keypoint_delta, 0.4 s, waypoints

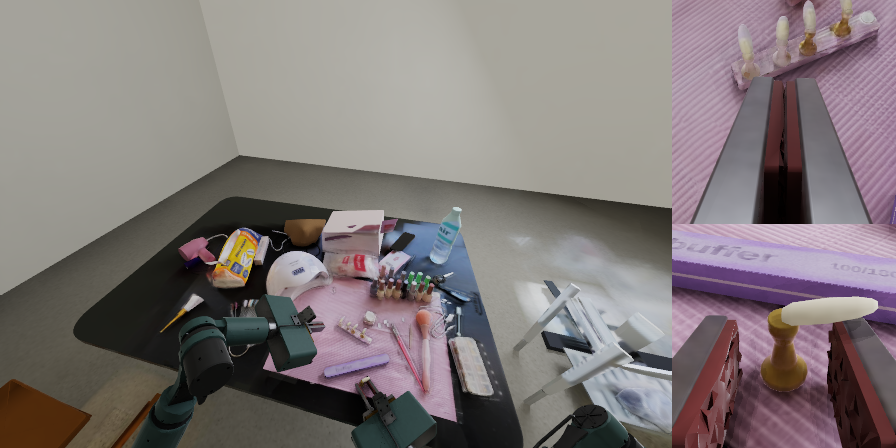R 70 641 196, -44 32 84, 89 1 47, 21. L -41 543 292, 63 67 40, 52 2 -86, 0. Base. Camera 654, 0 61 79, 100 0 0

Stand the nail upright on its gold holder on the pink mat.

R502500497505500502497500498 L500500500500500500500500500 B500500500
